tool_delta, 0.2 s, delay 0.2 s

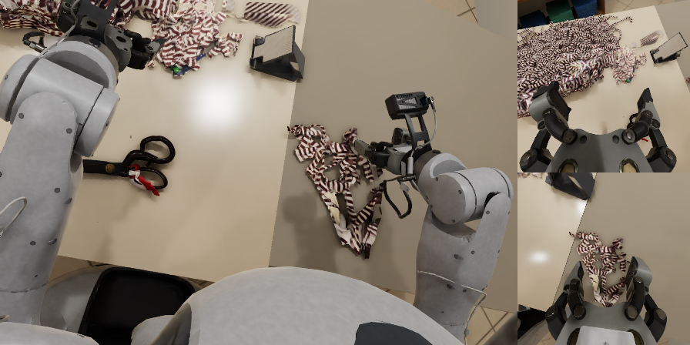R 537 705 236, -6 83 55, 97 -7 22, 81. L 42 632 351, 25 58 78, 95 3 -33, 121. Camera 861, 37 91 20, 92 -38 0

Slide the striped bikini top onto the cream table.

R452512522508469483467
